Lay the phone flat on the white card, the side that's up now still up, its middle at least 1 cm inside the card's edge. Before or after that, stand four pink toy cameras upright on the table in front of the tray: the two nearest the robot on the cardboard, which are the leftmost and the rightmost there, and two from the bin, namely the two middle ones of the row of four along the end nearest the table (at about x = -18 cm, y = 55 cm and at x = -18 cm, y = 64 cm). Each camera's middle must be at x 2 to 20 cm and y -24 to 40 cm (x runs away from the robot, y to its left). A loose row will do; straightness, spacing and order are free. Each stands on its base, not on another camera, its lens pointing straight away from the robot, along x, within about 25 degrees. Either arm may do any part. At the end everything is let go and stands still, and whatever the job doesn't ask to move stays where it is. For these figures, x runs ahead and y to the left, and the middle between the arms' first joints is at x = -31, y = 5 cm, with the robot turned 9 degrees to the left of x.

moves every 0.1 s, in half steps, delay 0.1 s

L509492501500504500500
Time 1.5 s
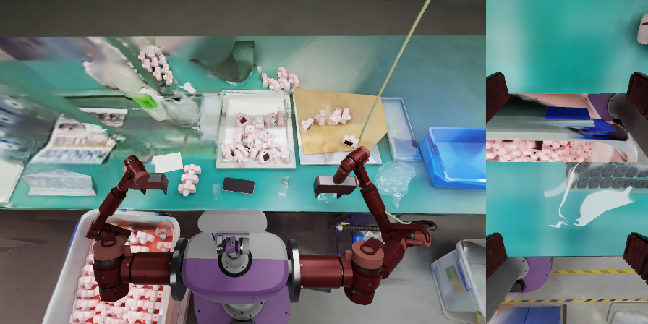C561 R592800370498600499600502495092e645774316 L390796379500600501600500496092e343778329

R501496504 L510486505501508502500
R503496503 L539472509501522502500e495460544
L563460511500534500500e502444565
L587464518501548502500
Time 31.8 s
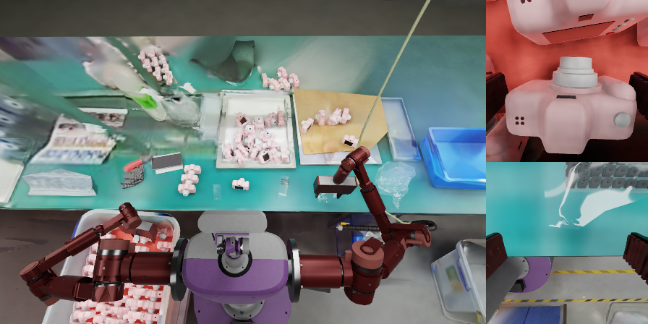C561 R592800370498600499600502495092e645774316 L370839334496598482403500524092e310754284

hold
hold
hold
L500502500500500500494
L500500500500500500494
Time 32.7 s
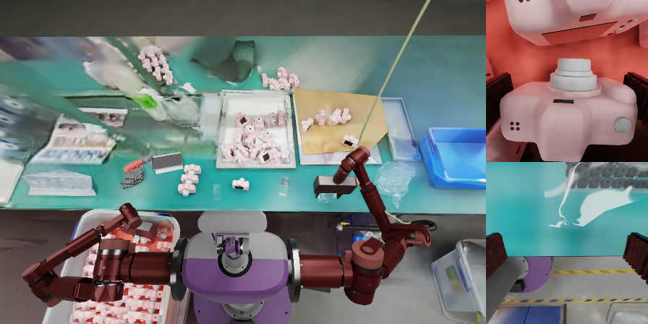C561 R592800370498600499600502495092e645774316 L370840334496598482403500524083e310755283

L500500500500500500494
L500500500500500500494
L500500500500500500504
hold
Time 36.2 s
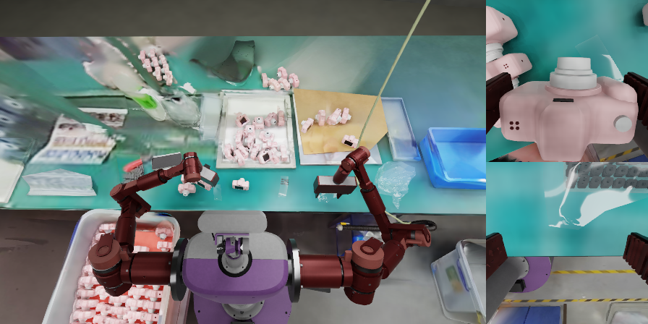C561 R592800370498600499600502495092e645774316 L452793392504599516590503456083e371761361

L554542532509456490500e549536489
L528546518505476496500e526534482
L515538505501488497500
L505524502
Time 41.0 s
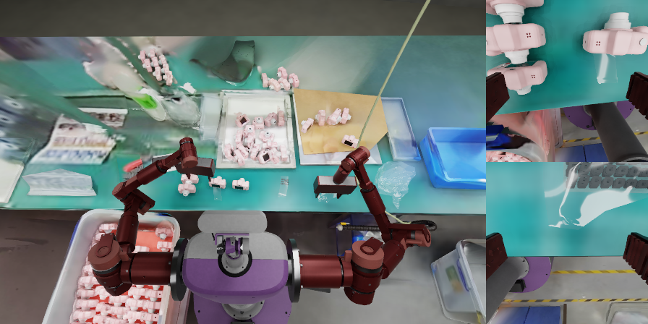C561 R592800370498600499600502495092e645774317 L443787391501600500599499484092e372759362

R498486507502500499488
R495476534505504496495
R490470556507506495500e487474553
R485472588511508494500e479470565
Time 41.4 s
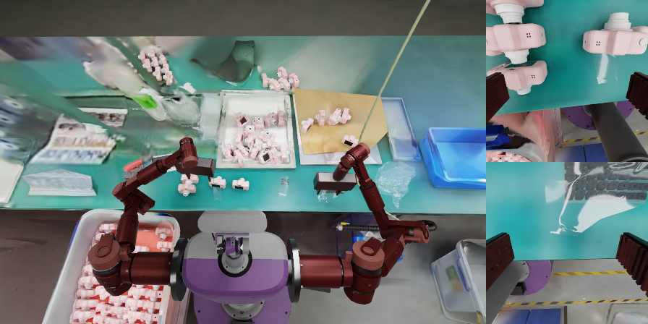C561 R591797374500600501600500493081e643772321 L443787391501600500599499484092e372759362

R484478610514512493500
R478482618516512492500
R480486622516512492500
R480486622516512492500
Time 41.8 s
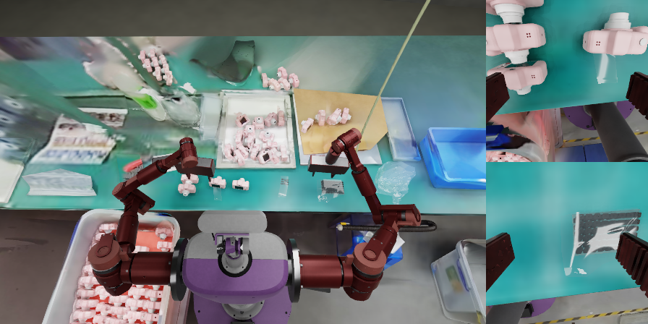C561 R588793397506599511599496484080e636767335 L443787391501600500599499484092e372759362

R480484622516512492500e432492558
R479484620516512492500e417504553
R476488619517514494500
R475486619521514493500
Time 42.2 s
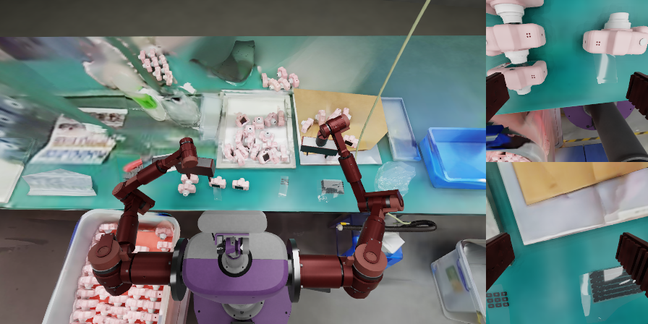C561 R585790420513597521597492475080e624765346 L444787391501600500599499484092e372759362

R476484617524516491500e399510534
R474484618529518492500
R474484618531520493500
R476490612531520493500e410504515
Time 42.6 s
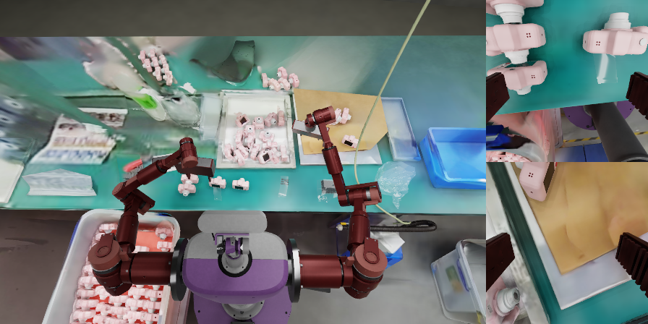C561 R580787450524589539591493460080e603765354 L444787391501600500599499484092e372759362

R476496606530518494500
R486512581522512496500
R495524557514506497500
R503520533506502498500e469508496
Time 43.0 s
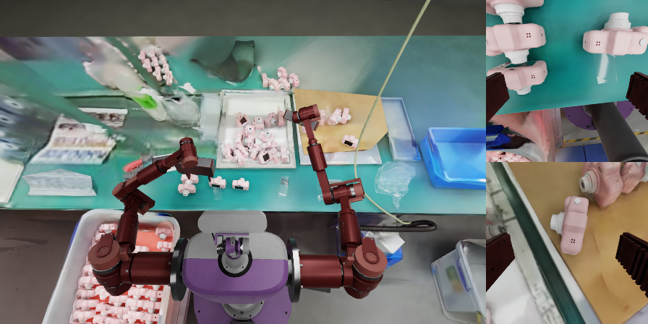C561 R576787468531580551587498450080e589766357 L444787391501600500599499484092e372759362

R503516514e470512494
R499510504
R500504500
hold
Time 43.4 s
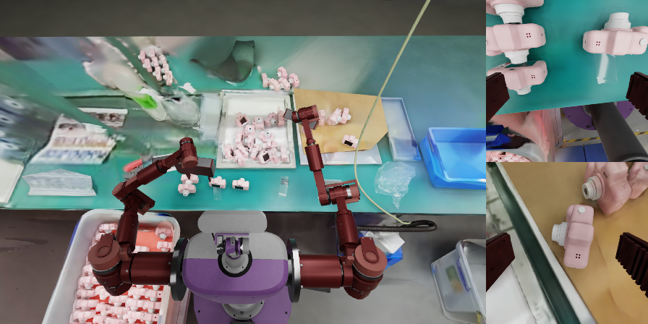C561 R577790473533579553586499448080e585767356 L444787391501600500599499484092e372759362

hold
R503506501500504500493
R505512502500506500493
R508526506502506499500
R513536508502508499500e476512492
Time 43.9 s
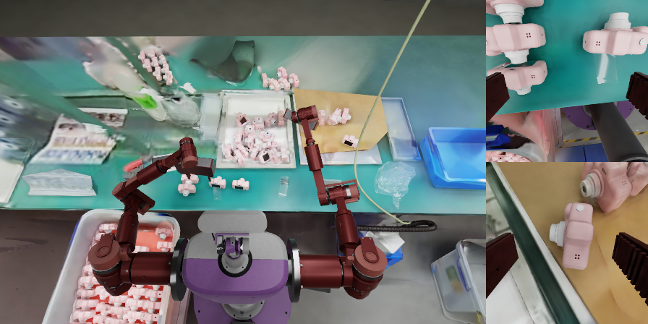C561 R578792474534578552584499446075e584767356 L444787391501600500599499484092e372759362

R514542510500506500500e471512491
R508542510
R508536510
R508534510
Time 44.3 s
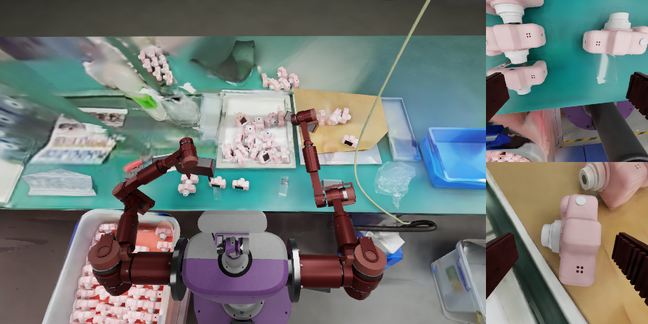C561 R580800476536578551583499444074e580769355 L444787391501600500599499484092e372759362

R505530509
R505524507e482502498
R504516505e480502497
R501512502
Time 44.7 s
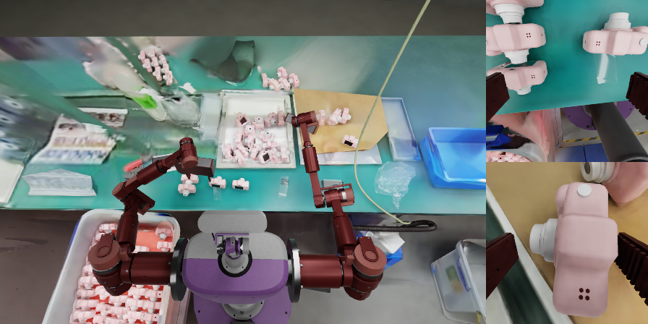C561 R582805478536578551582499443074e579769354 L444787391501600500599499484092e372759362

R501504502
hold
hold
hold
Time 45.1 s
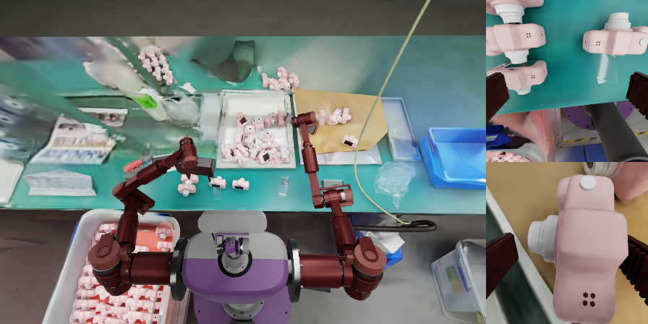C561 R582807478536578551582499443074e578770354 L444787391501600500599499484092e372759362

R500500500500502500494
R502502499500502500494
R500500500500500500489
R500500500500500500489
R500500500500500500489
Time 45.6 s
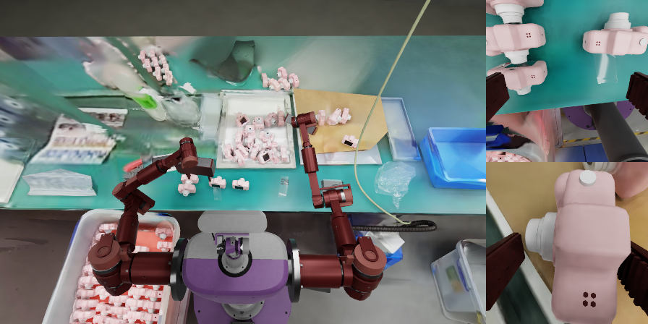C561 R582807478536578551582499443062e578770354 L444787391501600500599499484092e372759362

R500500500500500500489
R500500500500500500489
R500500500500500500489
R500500500500500500489
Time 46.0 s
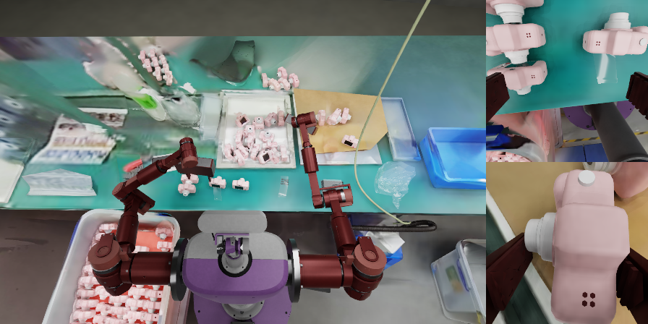C561 R582807478536578551582499443051e578770354 L444787391501600500599499484092e372759362

R500500500500500500494
R500500500500500500494
R500500500500500500494
R500500500500500500504
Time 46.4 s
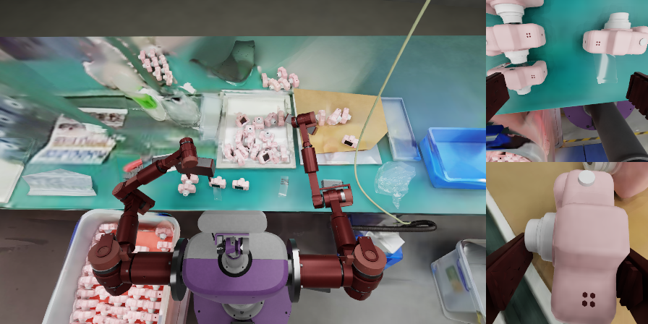C561 R582807478536578551582499443051e578770354 L444787391501600500599499484092e372759362

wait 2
R499496498
R499492496
R495480493
R492468490
R488448483e480498498
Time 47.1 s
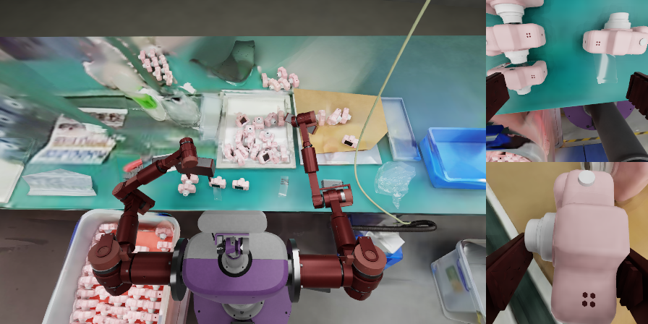C561 R581804477536578551582499443051e578769354 L444787391501600500599499484092e372759362

R484436480e477496500
R479432465499506503500
R479432452497512503500
R480454425496526506500
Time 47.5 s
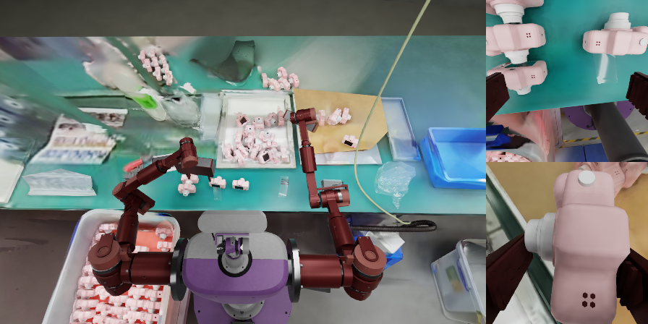C561 R578791470537579549580499441051e574769354 L444787391501600500599499484092e372759362

R482476400494540508500
R482500383494550508500
R485512376496554506500e456526471
R485520374495550504500
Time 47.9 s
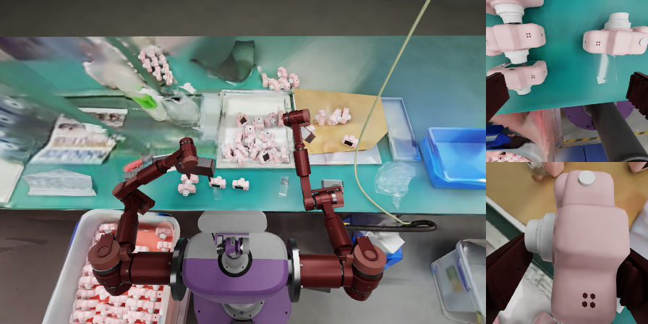C561 R575787448546583533557501418051e568771351 L444787391501600500599499484092e372759362

R484524372496548501500
R487526373499542496500
R487528373499536496500
R489528374499534496500
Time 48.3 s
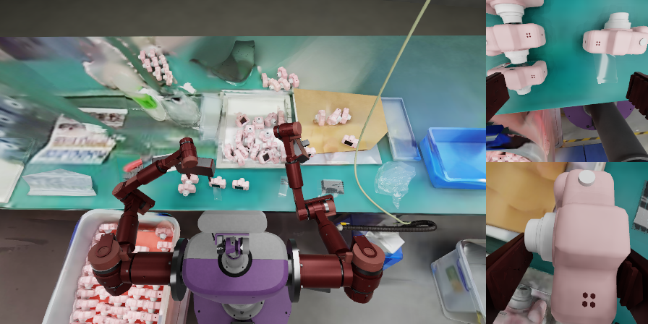C561 R572791421554583514526500403051e561779342 L444787391501600500599499484092e372759362

R488528371500536494500
R489532379502534493500
R490536387502530493500
R492542418500522494500e467534431
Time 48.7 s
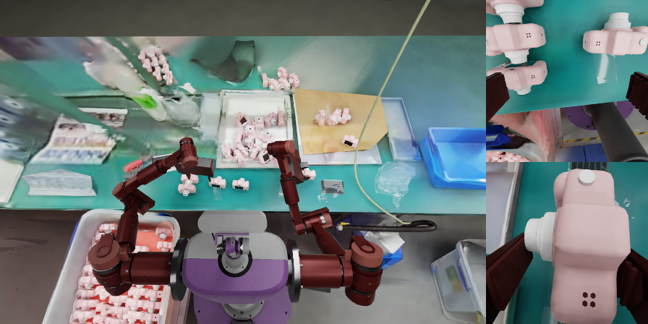C561 R570797395559580500500500400051e558789330 L444787391501600500599499484092e372759362

R494544443500514494500e460526436
R496534470499506498500
R499522490
R499510498
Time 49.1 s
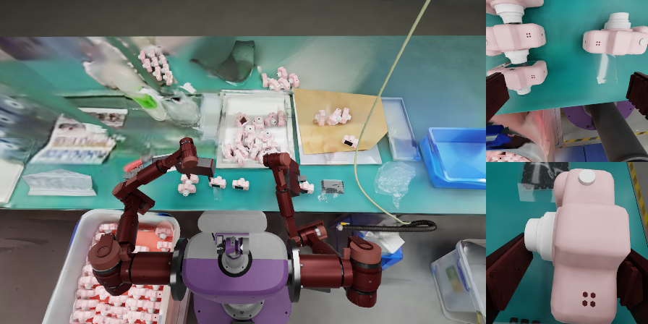C561 R568805384562579495491500400051e553794319 L444787391501600500599499484092e372759362

Re489500493
Re488498496
hold
hold
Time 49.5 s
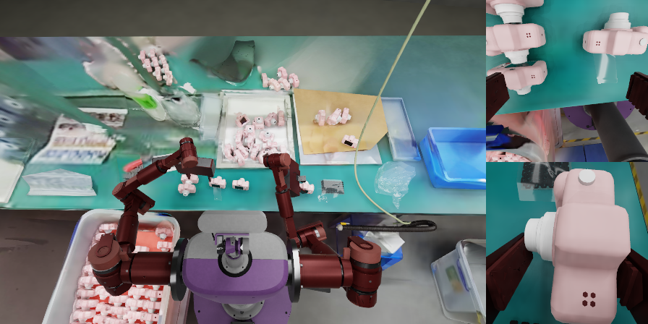C561 R568806384562579495491500400051e552794318 L444787391501600500599499484092e372759362

hold
R501506502
R501512502
R502522499
R502530499e488506479
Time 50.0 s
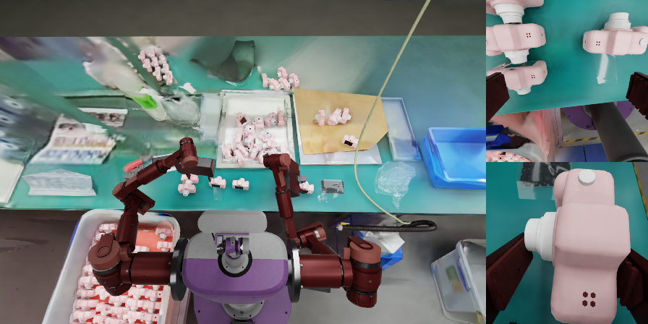C561 R569807385562579495491500400051e552794318 L444787391501600500599499484092e372759362

R500528500e487504481
R497520499
R499510498
R500504500
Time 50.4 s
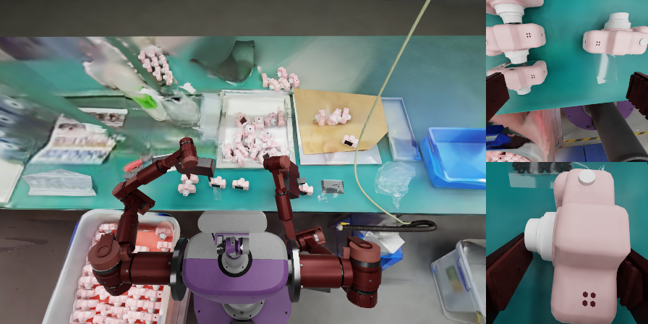C561 R569812385562579495491500400051e550795314 L444787391501600500599499484092e372759362

hold
hold
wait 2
R500502500500502500524
R500500500500502500524
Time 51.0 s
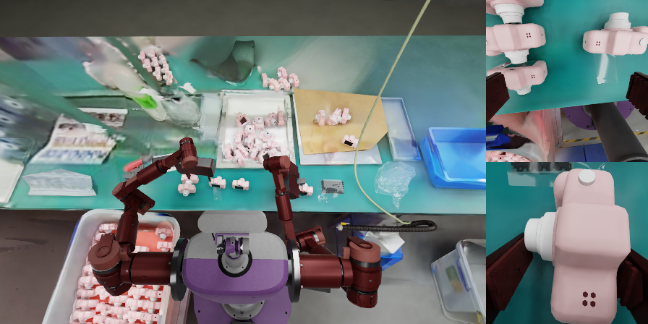C561 R569813385562579495491500400058e550795314 L444787391501600500599499484092e372759362

R500500500500500500508
hold
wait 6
R500494500500500500506
R498488501500500500506
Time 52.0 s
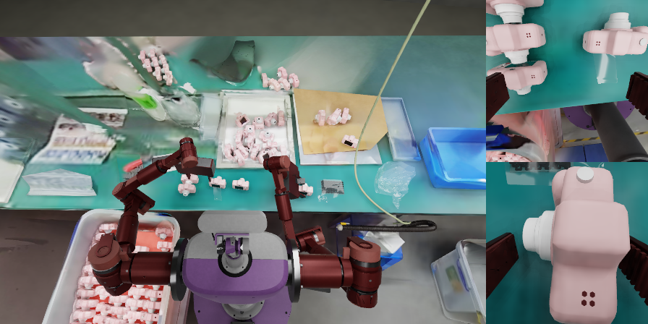C561 R569813384562579494490500400076e550795315 L444787391501600500599499484092e372759362

R497472499
R496454499
R510442505499492504500
R524436508497484510500
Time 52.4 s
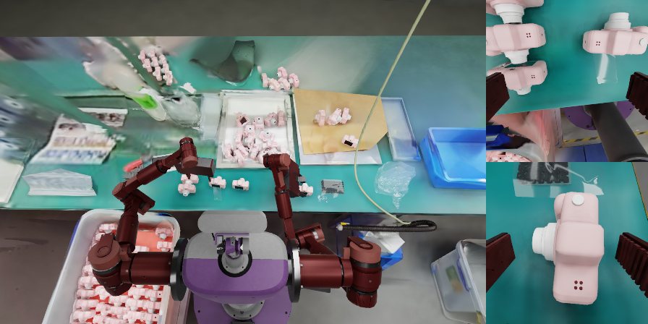C561 R568807384561579494490500400080e550794317 L444787391501600500599499484092e372759362

R562448514493468522500
R590464521490452531500e545502518
R615476525494438536500e557506512
R623486524497430539500
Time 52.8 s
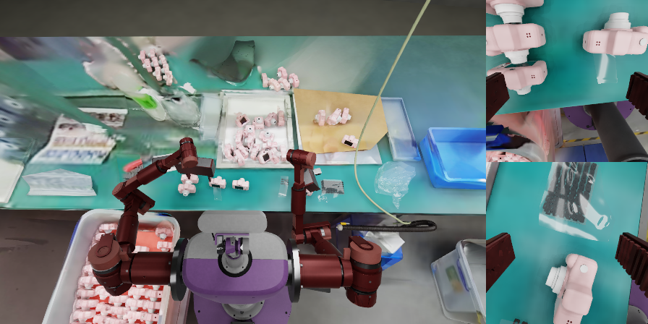C561 R583796388545589506524494403080e559793323 L444787391501600500599499484092e372759362

R632488525504428535500
R631486528507424531500
R630486526514424527500e607490519
R630484526521426524500e613484513
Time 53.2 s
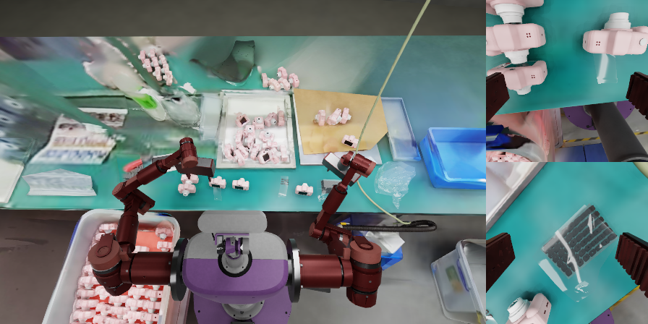C561 R609793394512596525574508433080e580793326 L444787391501600500599499484092e372759362

R630484526528426520500
R633482527534426518500
R627484529541430515500
R625484530546434511500e631466475
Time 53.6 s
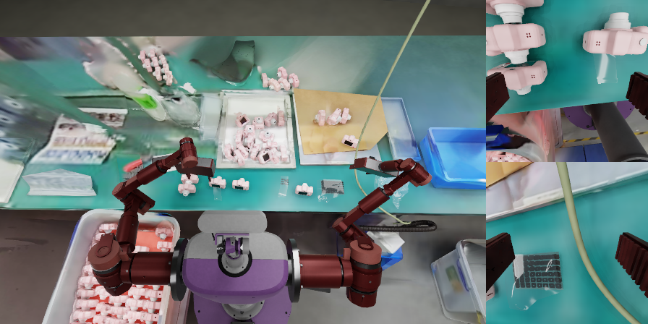C561 R636790400478588543595529489080e604789328 L444787391501600500599499484092e372759362

R595486553551438507500e615464476
R575488573553442505500
R540494600556448503500
R517494619560454502500
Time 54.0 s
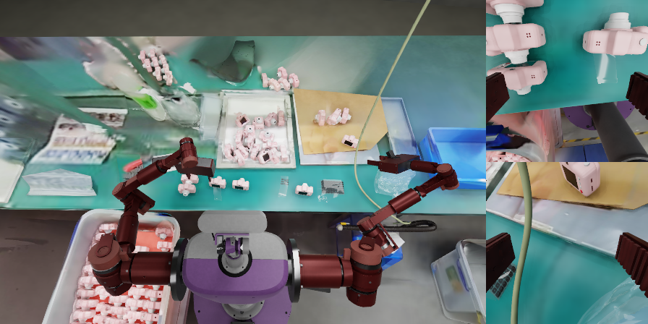C561 R654788414450566556585526545080e625780326 L444787391501600500599499484092e372759362

R493498617554464502500
R479500609547472502500
R467504582532482499500e512470521
R458506555517492500500
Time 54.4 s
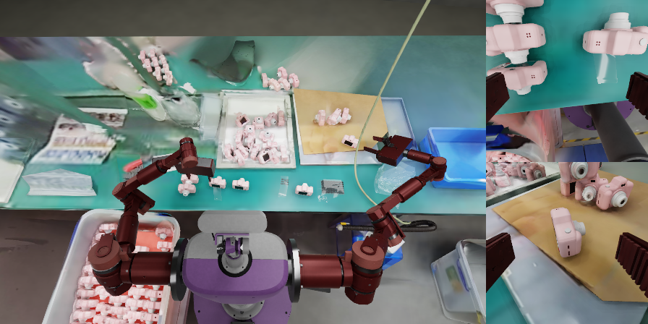C561 R653789435435545562571505571080e631770333 L444787391501600500599499484092e372759362

R466510529506496500500
R479506512
R489502506
hold
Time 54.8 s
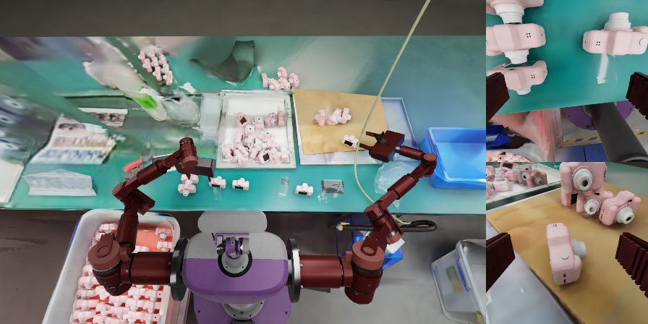C561 R646790443433540562568500573080e630769335 L444787391501600500599499484092e372759362

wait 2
R499506503500500500495
R496512506500500500495
R489524512
R485534516
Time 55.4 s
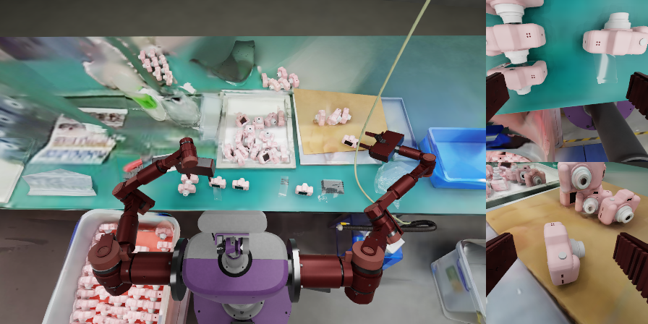C561 R646792444433540563568500573076e629769335 L444787391501600500599499484092e372759362

R481536517
R483534517
R485534516
R484530514
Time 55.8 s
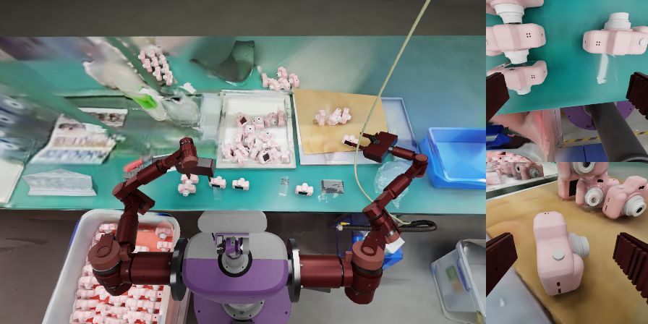C561 R643798447433540563568499573076e628770336 L444787391501600500599499484092e372759362

R485526512
R489522510
R492514507
R495508504
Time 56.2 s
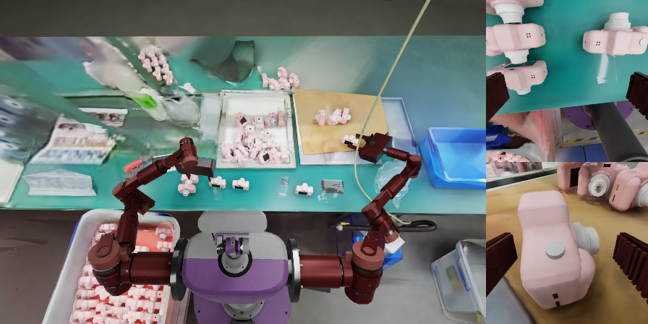C561 R639804450433540563568500573076e628770336 L444787391501600500599499484092e372759362

R499504503
hold
hold
hold
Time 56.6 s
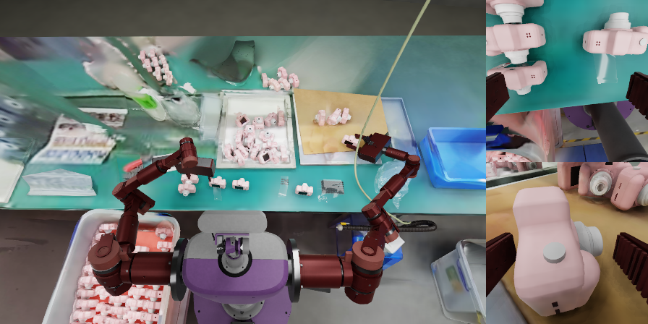C561 R639805450433540563568500573076e627770336 L444787391501600500599499484092e372759362

hold
R500500500501500502494
R500500500501500502494
R500500500500500500489
R500500500502500499489
R500500500500500500489
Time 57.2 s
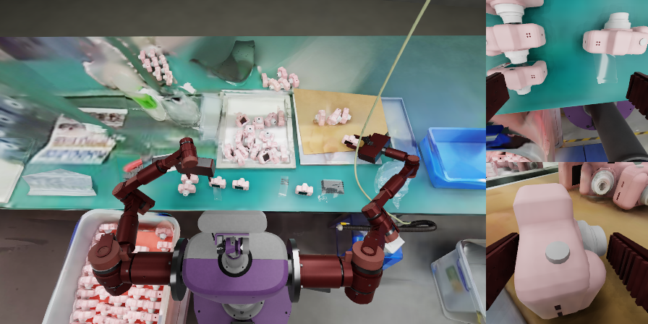C561 R638806450433540562568500573064e627770336 L444787391501600500599499484092e372759362

R500500500500500500489
R498500501500500500489
R500500500500500500489
R500500500500500500494
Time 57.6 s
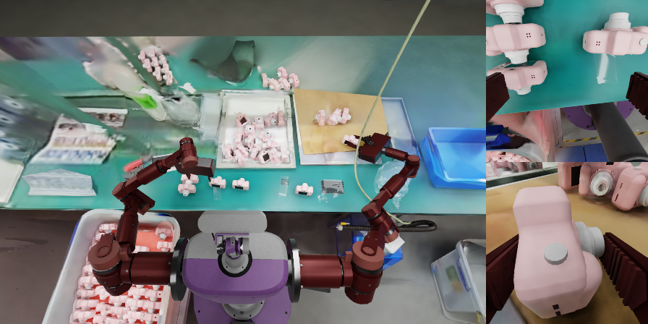C561 R639805450433540563568500573053e627770336 L444787391501600500599499484092e372759362

R500500500500500500494
R500500500500500500494
R500500500500500500504
hold
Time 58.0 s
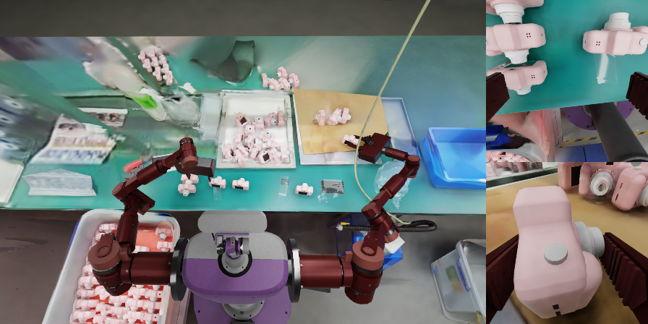C561 R639805450433540563568500573053e627770336 L444787391501600500599499484092e372759362

hold
R501496497
R503494497
R509482490
R514472486
R522460479
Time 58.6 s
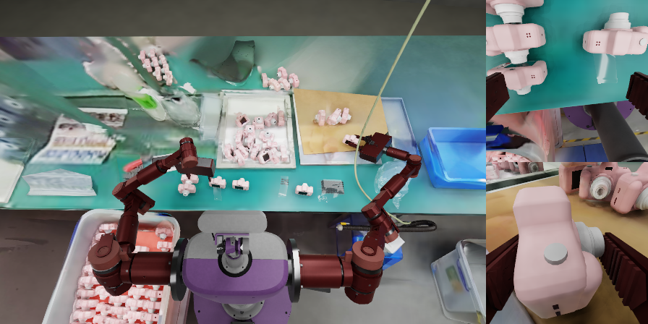C561 R639803449433540562568500573053e628770336 L444787391501600500599499484092e372759362

R529448473
R545444465
R557446458
R563454437500496500500
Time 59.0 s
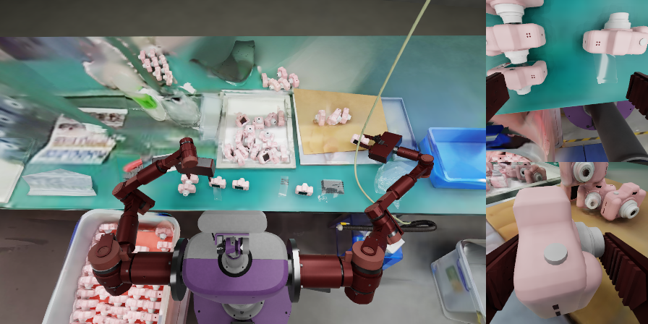C561 R647793443433540562568500574053e631769334 L444787391501600500599499484092e372759362

R561462421499492498500
R552466401499490498500
R540468386499488498500e541506447
R526474387498486501500e536512445
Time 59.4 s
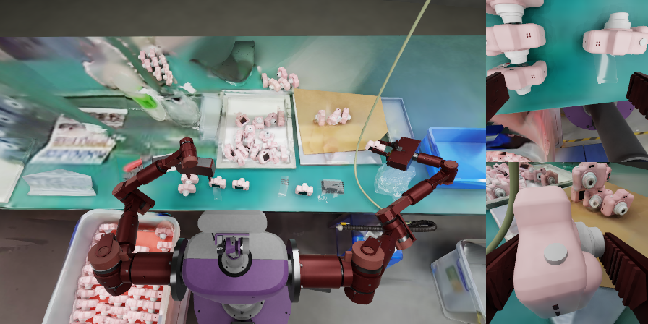C561 R658784424429540558563500578053e639767328 L444787391501600500599499484092e372759362

R518476390498484501500
R481486416500488500500
R449496440500490500500
R408512463500492500500
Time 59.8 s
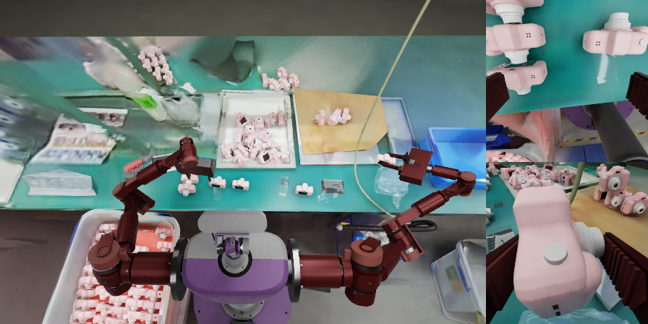C561 R658779404424541551555500583053e641772319 L444787391501600500599499484092e372759362

R385516481500494500500e434576468
R371520489e431574461
R371520491500494500500
R371520491
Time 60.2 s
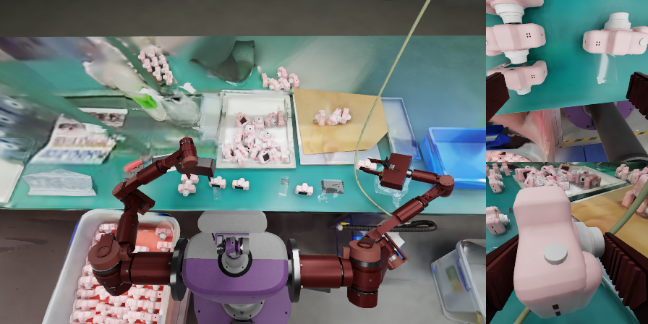C561 R634782400422541547552500586053e628786313 L444787391501600500599499484092e372759362

R374518492500496500500
R374518492500494500500e440544456
R371518491e444542450
R373520488501496502500
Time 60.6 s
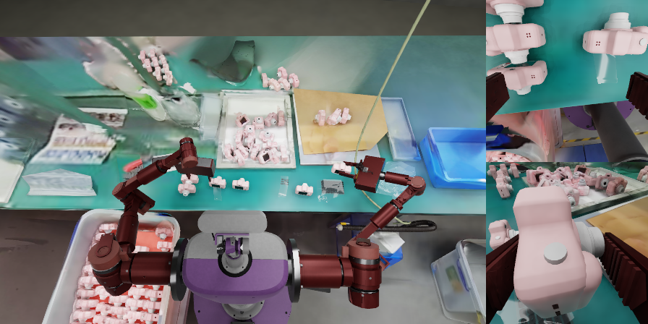C561 R607785398420541545549500587053e612797307 L444787391501600500599499484092e372759362

R371520491501494502500
R371518491
R374516492500496500500
R371518491501494502500e436518463
